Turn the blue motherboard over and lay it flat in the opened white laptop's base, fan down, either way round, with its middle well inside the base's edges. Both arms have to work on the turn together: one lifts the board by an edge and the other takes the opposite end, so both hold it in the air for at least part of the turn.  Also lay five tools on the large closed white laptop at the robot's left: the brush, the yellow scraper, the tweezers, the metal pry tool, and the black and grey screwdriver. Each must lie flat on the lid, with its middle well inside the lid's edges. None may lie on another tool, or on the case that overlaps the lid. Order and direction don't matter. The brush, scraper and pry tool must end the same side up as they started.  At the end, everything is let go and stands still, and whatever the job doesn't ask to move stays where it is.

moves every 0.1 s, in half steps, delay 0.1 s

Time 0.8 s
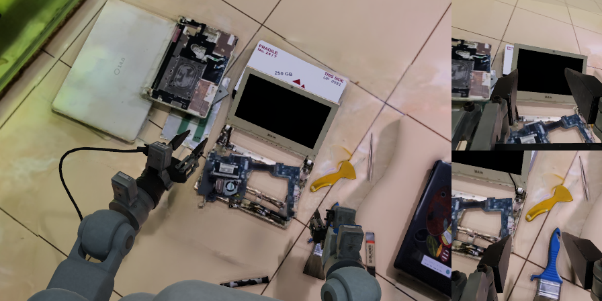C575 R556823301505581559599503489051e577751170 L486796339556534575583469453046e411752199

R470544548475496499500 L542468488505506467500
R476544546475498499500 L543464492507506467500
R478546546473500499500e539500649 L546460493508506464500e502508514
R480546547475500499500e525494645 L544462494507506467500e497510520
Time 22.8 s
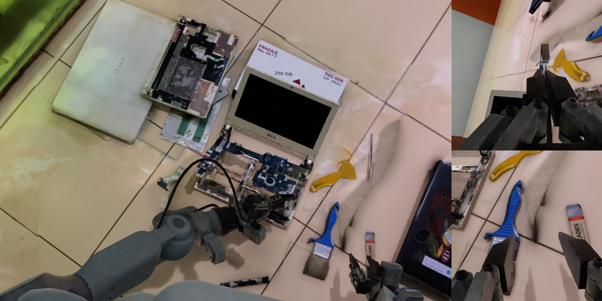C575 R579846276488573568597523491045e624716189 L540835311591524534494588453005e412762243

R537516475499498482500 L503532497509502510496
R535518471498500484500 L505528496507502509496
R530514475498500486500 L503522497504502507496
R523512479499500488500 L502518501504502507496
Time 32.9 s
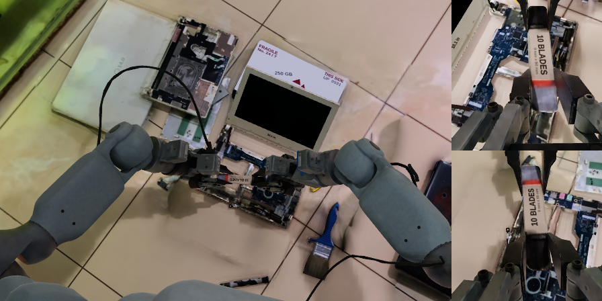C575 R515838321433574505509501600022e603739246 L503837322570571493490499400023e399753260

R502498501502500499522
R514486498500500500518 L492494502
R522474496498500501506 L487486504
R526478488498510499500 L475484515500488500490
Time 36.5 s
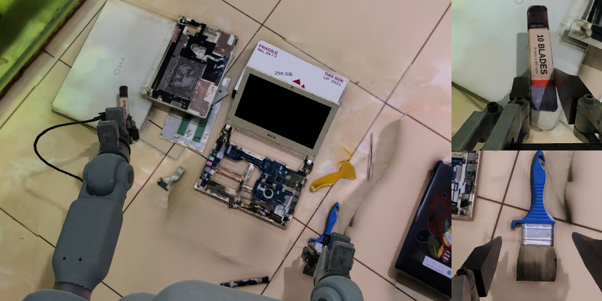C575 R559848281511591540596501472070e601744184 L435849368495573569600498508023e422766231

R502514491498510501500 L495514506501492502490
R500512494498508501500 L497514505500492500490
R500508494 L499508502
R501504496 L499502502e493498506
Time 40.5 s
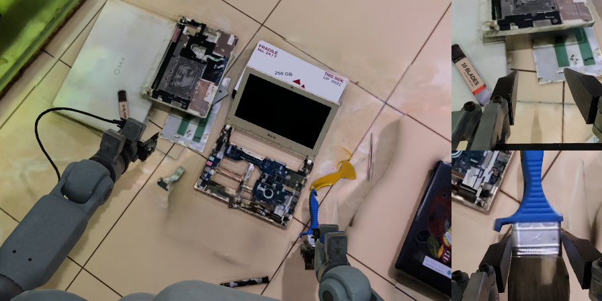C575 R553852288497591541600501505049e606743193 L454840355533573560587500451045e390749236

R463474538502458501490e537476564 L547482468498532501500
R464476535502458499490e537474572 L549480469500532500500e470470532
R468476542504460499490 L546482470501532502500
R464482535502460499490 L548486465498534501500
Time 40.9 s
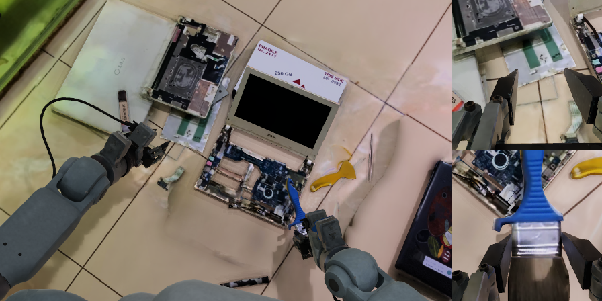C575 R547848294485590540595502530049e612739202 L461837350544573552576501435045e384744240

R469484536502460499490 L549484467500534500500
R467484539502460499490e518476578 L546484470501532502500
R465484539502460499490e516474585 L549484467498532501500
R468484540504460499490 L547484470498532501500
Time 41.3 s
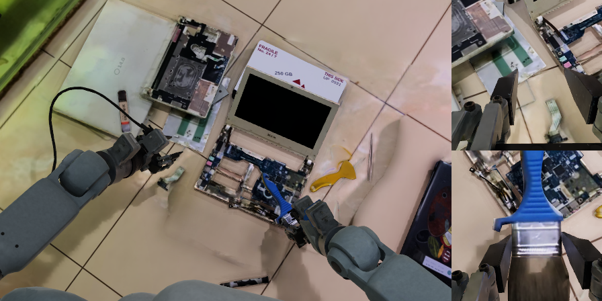C575 R539845300474590535583502556049e615736215 L470834343554574540559501419045e381740246

R467486539502460501490 L546486470500532500500
R467488539502460501490 L547486468500532500500
R468486542502460499490 L545488468500532500500
R468488540502460499490e490474588 L546488470500532500500
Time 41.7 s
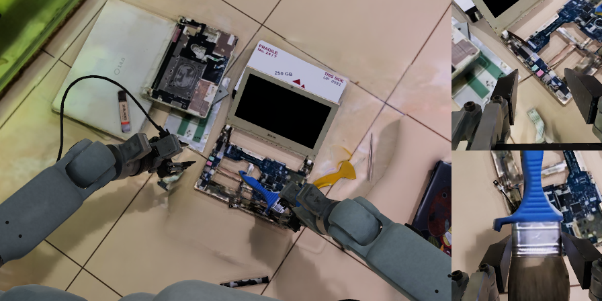C575 R531841307462589526560502580049e616732231 L480831336562575525537501407045e380738254

R467488543504460499490e486472587 L543490469499532502500
R472490541503460497490 L543490469499532502500
R470490540502462499490 L546490470500532500500
R474492539502466499490 L544494471500528500500
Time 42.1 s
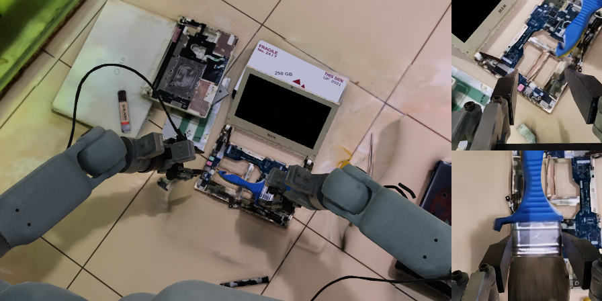C575 R523839314456588515535502594049e612728247 L489829330565575510515501401045e382738260

R487496529502478499490 L530498481500518500500
R495500518501486498490 L526498482498516501500
R496502509501490498490 L522500481498516501500
R490498509502492499490 L525498485500514500500
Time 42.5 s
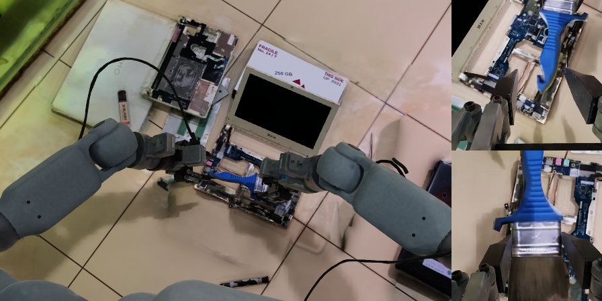C575 R520838319454588509520501598049e608726255 L494828326565576501501500400045e385739265

R496498507502494499490 L517502487500512500500
R496498507500494500490 L517500487500510500500
R497498505 L510502493498506501500
R499498504 L512502490498508499500
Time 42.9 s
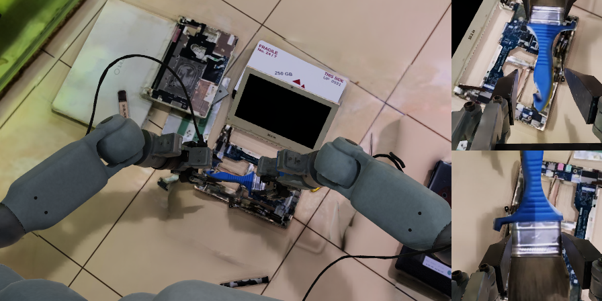C575 R518838319453588507516501599049e607726257 L497828324565576496493501400045e387739268

L512506490500508500500
L513508488500510500500
L511504488498506501500
L505502496
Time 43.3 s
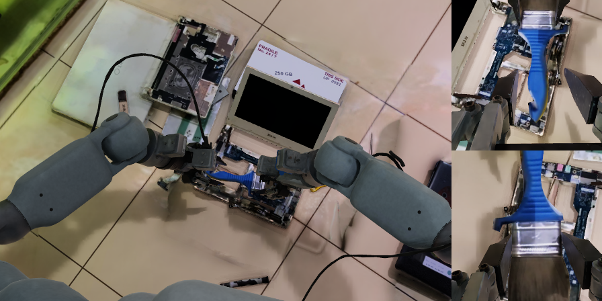C575 R518838320453588507516501599049e607725258 L499828323565576492488500401045e389740269

L503502497
L505502494
L503502495
L503502495
L503502495
L503500495
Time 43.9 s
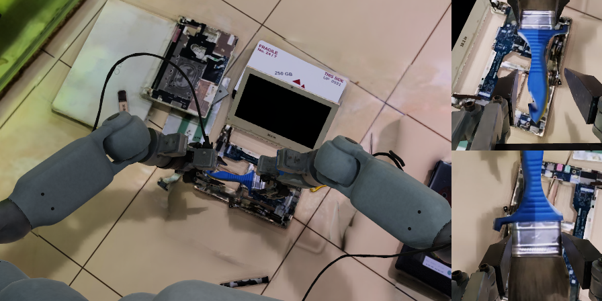C575 R519838320453588507516501599049e607725258 L499829323565576492488500401045e390741270

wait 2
L520522496501504498500
L540546493501506496500
L535544492
L518532499
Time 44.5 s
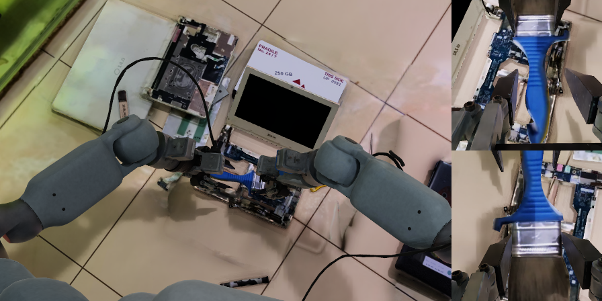C575 R518838320453588507516501599049e607725258 L505834321566575490485500401045e393744270

L516522504
L513514501502500499461
L504504501502500499461
L499500504500500500471
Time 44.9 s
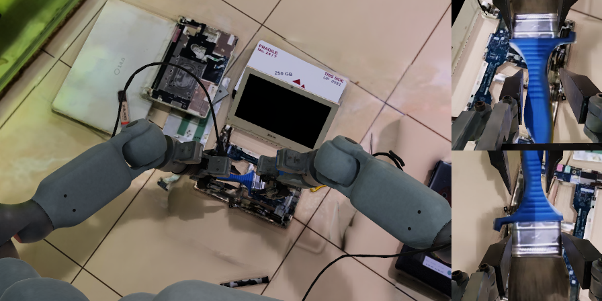C575 R518838320453588506515501599049e607725258 L507838321566575491485501401026e397746271

R502500506 L498500501500500500489
R502500506 L500500500500500500489
R503500503 L499500498500500500489
R503500503502500499522
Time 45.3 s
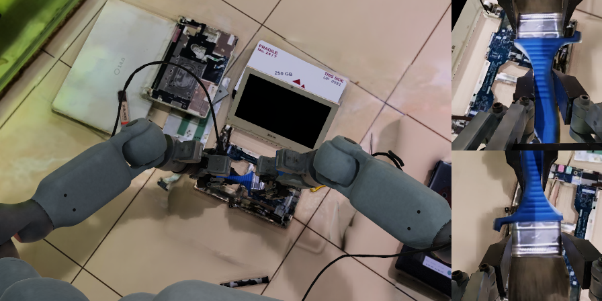C575 R518838320453588506515501599049e607725258 L507838321566575491485501401018e397746271

R503498503502500499522
R511484501500500500518 L493492498
R518470497500500500506 L485486500
R518474499498512501500 L472484518500488500490
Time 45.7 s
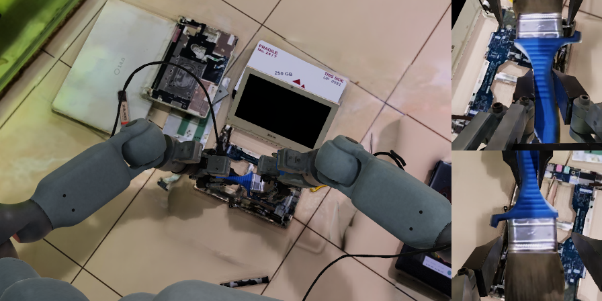C575 R519837320454588507515500599069e607725258 L507837321565575491485501401018e396746271

R513486501498524501500 L462488534499476498490
R514500498496530501500 L448494542499470498490
R517504493496534501500 L442498546500466500490
R513502496496524501500 L458498535500476500490
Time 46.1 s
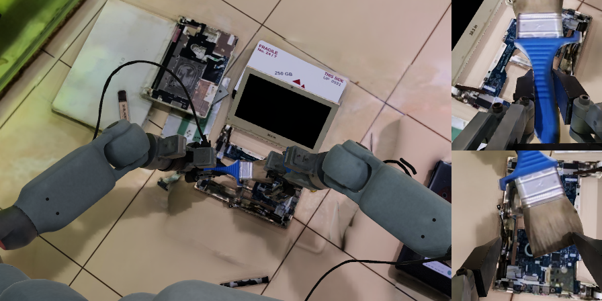C575 R524834321456589514532501595070e611724252 L498835328567575502502501400018e391743266

R509502493496524501476e509504481 L461498532501476498490
R515502502498532501476e508504479 L452498543501470498490
R515506494498524499482 L454502534500476500490
R512508492496522499495 L456500536500476500490
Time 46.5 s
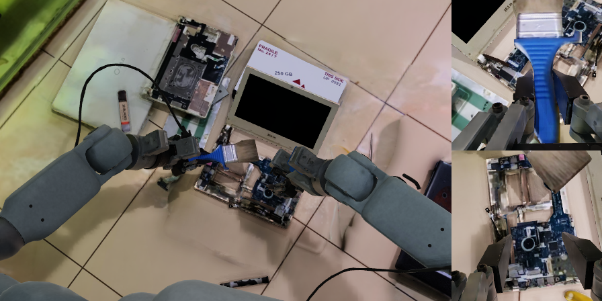C575 R527834322460589521550502586049e613726247 L489835336566574514520501402018e387742261

R515504500496530501500 L450500543500470500490
R514504498496524501500 L454502534500476500490
R511506495496524501500e505498490 L458500535501474498490e496506472
R515504500498532501500e506498492 L450502543501468498490e499510469
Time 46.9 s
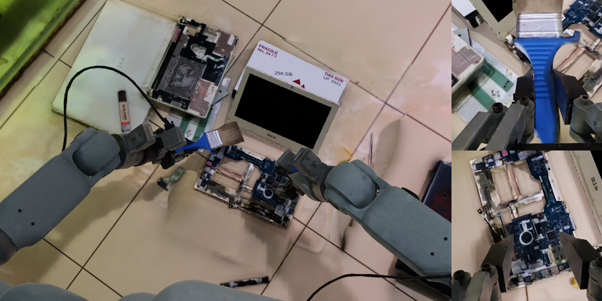C575 R530835322464590526565504576046e614729243 L481835343562574526537501407018e385742257

R516506498498524499500 L459502532500476500490
R513506494496524501500 L458502535500476500490
R516506499496530501500 L450502543499468498490
R513506496498524501500e504494501 L458504535499474498490
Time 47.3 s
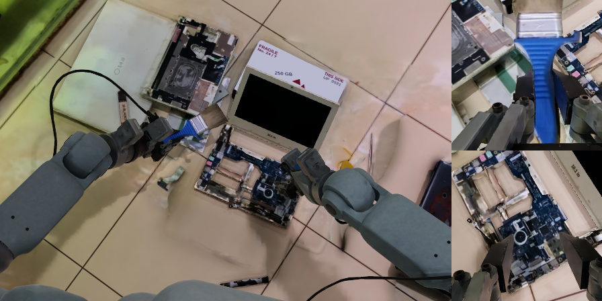C575 R533836323469590531577505563046e614729241 L473835350558573536552501415018e385743253

R512506497498524501500e504490507 L456506534500476500490
R519506501498530499500 L448506544500470500490
R514506498496524499500 L456506536500474500490
R507506496496524501500e499500504 L457506533499474498490
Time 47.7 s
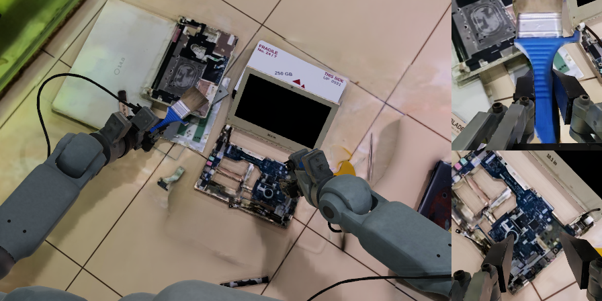C575 R537837323476591535589505546046e614730240 L463836358549573547568501427018e386745250

R513504502498530501500e498498507 L449508540499470498490
R513506501498522499500 L454508536500476500490
R510506497498524501500 L454508536500474500490
R515508500498532501500 L448508542501468498490
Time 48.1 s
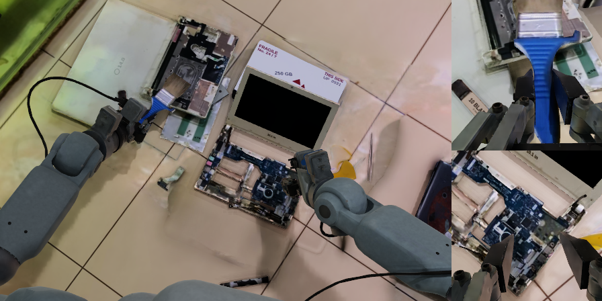C575 R540838323484591537596506527046e613731240 L454838366540573556581501442018e389748247

R510508497496524501500e496500507 L457506533501474498490
R508506500496524501500e498496513 L456512534499474498490
R522506504498530499500 L448512542499470498490
R515508500498524501500 L455508538500476500490
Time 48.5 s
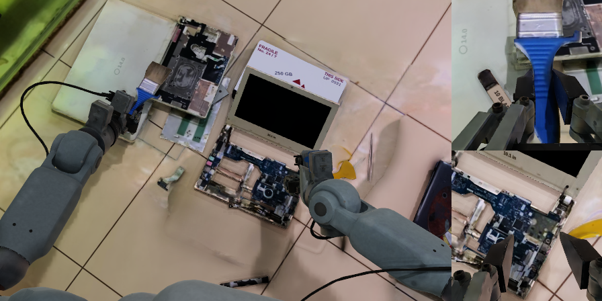C575 R542839324490592538599507510046e612732240 L446839372531573562590500456018e393751246

R514510498498526501500 L455508538500474500490
R518510499498532499500 L450512543499468498490
R512508499498524501500 L458510535501474498490
R512510499496524501500 L455512538502474499490
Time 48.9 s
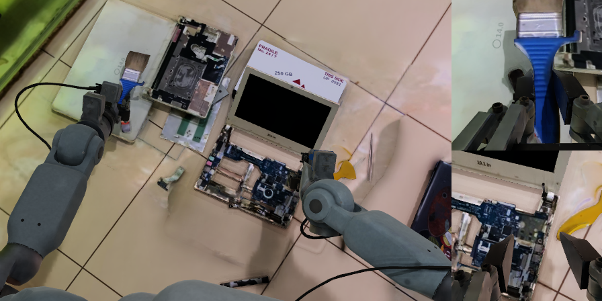C575 R546840324499593538599506488046e609736240 L436842380517573567597499476018e400755248

R519512501496532501500 L448518542500468500490e531512529
R513508501498526501500 L460512536499476498490e520506527
R514510498498526499500 L460520534502476499490
R516512499496532499500 L456532536501470498490
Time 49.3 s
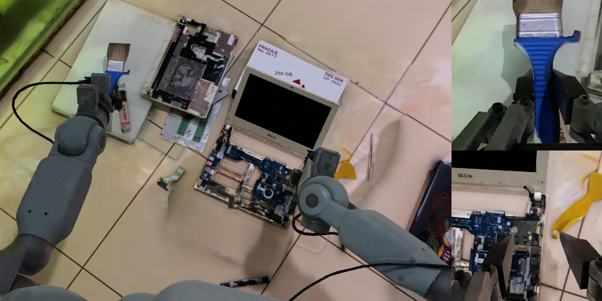C575 R549841324505593536596506472046e607738239 L428844387506572569600499492018e404758252

R512510499496526501500 L465530529499474498490
R516510499498528501500 L473526520500480500490
R522514498496536501500 L483530513500482500490
R520518498496540501500 L493522504499488498490
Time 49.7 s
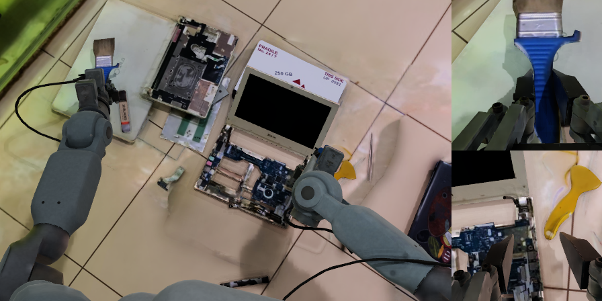C575 R552843325513594532586505450046e603742240 L421850393494572569599498510018e413760257

R523518502496542499500e465530500 L495506504
R520518498496540499500e461530501 L493498504
R518518497496538501500 L497498503
R515514496496526501500 L497498503
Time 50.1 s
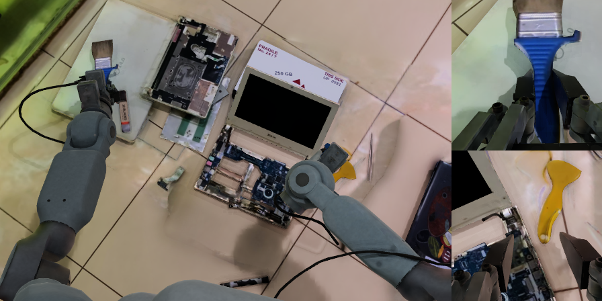C575 R556845326521594526571503430046e597747240 L421853393492572569599498514018e415761258

R512514497496520499500 L499498502
R510514497498524499500 L499498502
R510516497498526501500 L499498502
R509514495498518501500 L499498502
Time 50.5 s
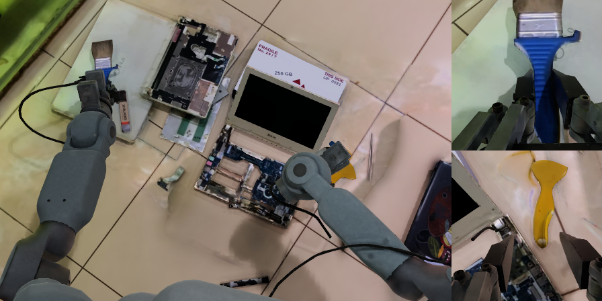C575 R558847326525595520558502418046e592749242 L420853393492572569599498514018e415761258

R507514496496516499500 L499498502
R503514495496518501500e488500516
R501508498498512501500e495498512
R507502502
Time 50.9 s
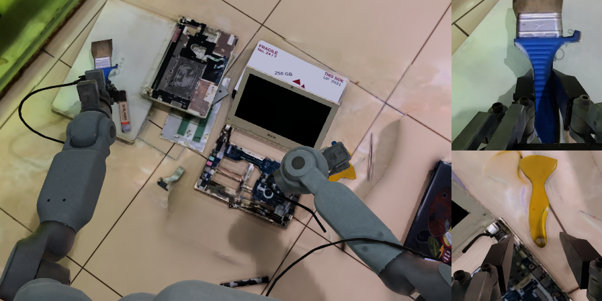C575 R559850325527595514546501411046e589751244 L420852393492572569599498514018e415761258

hold
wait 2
R503526497500500500490 L496522501499500502490
R505548496500500500490 L494546500
R507564490498500499493 L496546495
